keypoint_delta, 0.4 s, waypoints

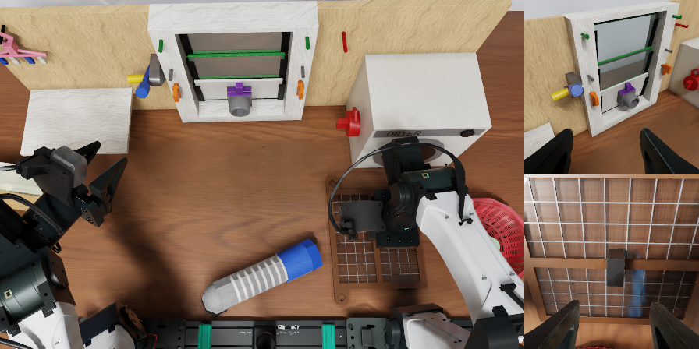R 233 830 183, 0 100 0, -2 0 100, 47. L -230 613 243, 50 20 84, 86 1 -51, 47. Camera 914, 0 94 33, 100 0 0

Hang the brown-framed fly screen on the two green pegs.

R499560498501501495500501504 L500500500504500497496500502
